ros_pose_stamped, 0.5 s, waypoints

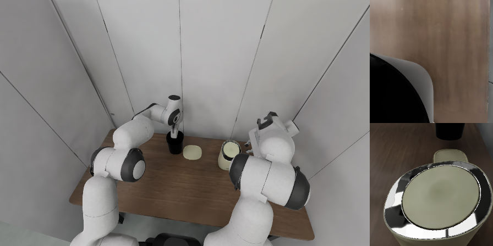R 502 -431 180, 5 64 -77, 100 -8 -1, 31. L 658 9 159, -5 1 -100, 99 -13 -5, 2. Camera -74 -61 1019, 69 1 -73, 0 -100 -1
right_pose: {position: {x: 0.5023, y: -0.4313, z: 0.1801}, orientation: {x: -0.692, y: -0.636, z: -0.249, w: 0.233}}
right_gripper: {position: 0.0310}
left_pose: {position: {x: 0.6579, y: 0.0087, z: 0.1585}, orientation: {x: -0.750, y: -0.661, z: 0.017, w: 0.018}}
left_gripper: {position: 0.0017}

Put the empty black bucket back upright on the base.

right_pose: {position: {x: 0.5024, y: -0.4314, z: 0.1800}, orientation: {x: -0.692, y: -0.636, z: -0.249, w: 0.234}}
right_gripper: {position: 0.0304}
left_pose: {position: {x: 0.6529, y: -0.0840, z: 0.1529}, orientation: {x: -0.736, y: -0.676, z: 0.017, w: 0.018}}
left_gripper: {position: 0.0000}
